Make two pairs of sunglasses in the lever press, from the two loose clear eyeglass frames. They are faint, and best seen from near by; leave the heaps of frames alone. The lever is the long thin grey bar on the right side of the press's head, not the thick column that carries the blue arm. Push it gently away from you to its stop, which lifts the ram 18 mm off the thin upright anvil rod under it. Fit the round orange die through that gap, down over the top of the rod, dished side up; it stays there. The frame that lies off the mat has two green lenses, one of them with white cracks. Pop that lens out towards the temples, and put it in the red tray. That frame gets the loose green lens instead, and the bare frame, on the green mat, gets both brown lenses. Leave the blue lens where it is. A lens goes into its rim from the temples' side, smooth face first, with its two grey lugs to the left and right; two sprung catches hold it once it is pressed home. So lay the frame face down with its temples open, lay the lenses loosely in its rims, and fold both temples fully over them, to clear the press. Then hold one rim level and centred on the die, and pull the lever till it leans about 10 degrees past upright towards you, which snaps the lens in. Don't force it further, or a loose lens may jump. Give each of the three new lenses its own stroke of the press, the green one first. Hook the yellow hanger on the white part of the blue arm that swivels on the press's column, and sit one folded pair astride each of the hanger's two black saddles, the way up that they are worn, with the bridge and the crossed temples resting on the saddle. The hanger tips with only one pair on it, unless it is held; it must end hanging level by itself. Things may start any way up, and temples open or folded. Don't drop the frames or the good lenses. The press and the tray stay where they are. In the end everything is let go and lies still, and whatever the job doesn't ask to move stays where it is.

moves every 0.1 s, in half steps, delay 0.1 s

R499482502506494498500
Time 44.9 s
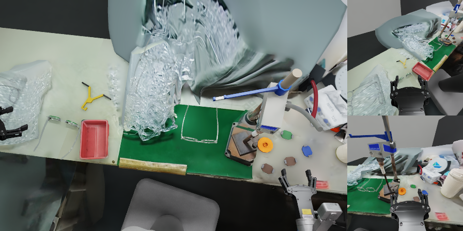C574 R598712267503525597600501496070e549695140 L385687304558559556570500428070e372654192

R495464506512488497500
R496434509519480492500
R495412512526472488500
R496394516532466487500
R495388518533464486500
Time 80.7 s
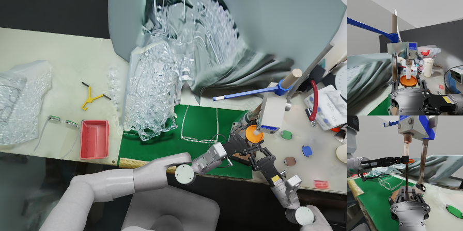C574 R573734289450500587587500550030e610674181 L568706297586487549549494413059e433707251

L503496503
L499498504
L501498502
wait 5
L500504500
L500510500
L500508500
L499504498
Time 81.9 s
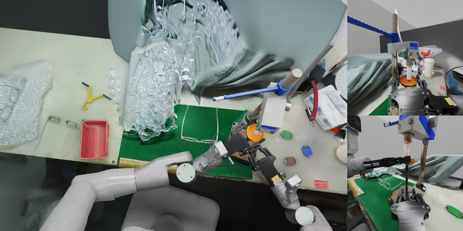C574 R573734289450500587587500550030e610674181 L569706298586486550549494413059e434707251

L501502498
L501502498
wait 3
L499506498
L499510498
L499510498
L499508498
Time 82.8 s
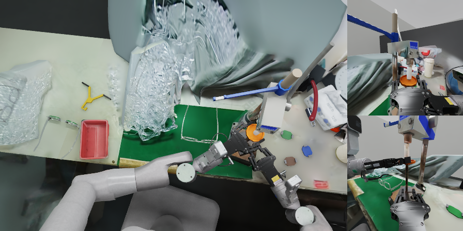C574 R573734289450500587587500550030e610674181 L569707298586486549549494413059e434707251

L500506500
L500506500
L500506500
L500506500
L500504500
L500504500
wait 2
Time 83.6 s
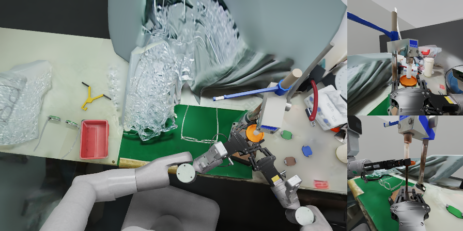C574 R573734289450500587587500550030e610674181 L569708297586486549549494413059e435707251

hold
L500498500500500500514
L500498500500500500511
L500498500500500500509
hold
hold
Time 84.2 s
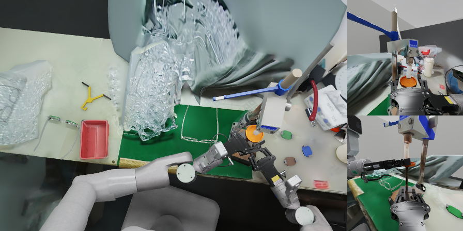C574 R573734289450500587587500550030e610674181 L569708297586486549549494413069e434707251

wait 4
R492498494494496493500 L483498490
R482496489490492486500 L465496481
R471486479486486475500 L447500470
R461482474479480464500 L436500460
R455476476476478459500 L418508449
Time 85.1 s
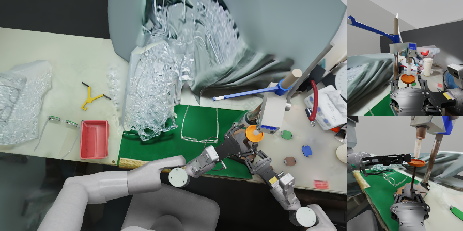C574 R567735285444517581582493557030e614667178 L561706293586486550549494413069e426707249

R450472479478476459500 L404514441
R448472486478474461500 L394522435e396482443
R450474494478474461500 L389524433e396474437
R451472504479476462500 L395524439
R448474509479476462500 L403522445
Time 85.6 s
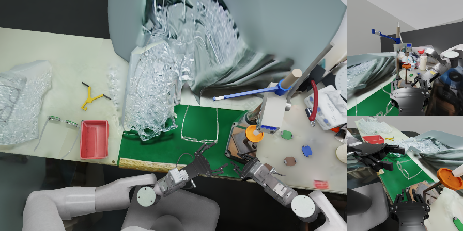C574 R555733279443558558562483577030e617655178 L536709278586486549549494413069e403702239

R447474518481474462500 L430516460
R445474524481472464500e488542589 L454514470
R446474537479472462500e476542617 L478504483
R443478542479472462500 L493504492e494498487
R449478552480472460500 Le499502488
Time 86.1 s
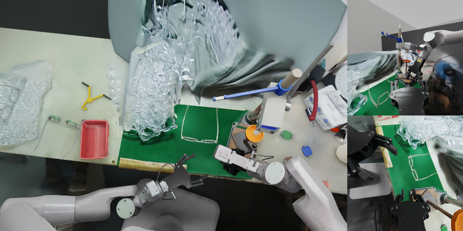C574 R544732280460588527535487593030e614660198 L523712271586487550549494413069e391695234

R454482557478472459500
R463480567480474460500
R475482570482476461500
R483486557490482472500
R488490543494488481500
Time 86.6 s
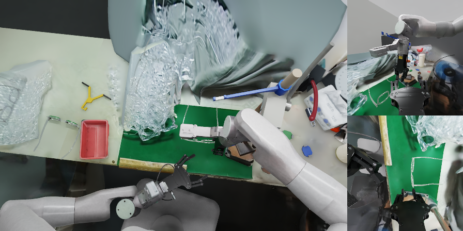C574 R536730292490599501512500599030e598653234 L522712271586487550549494413069e391696233

R496494522497494490500e468458534
R497496511e488468516
R505494509
R502496506
hold
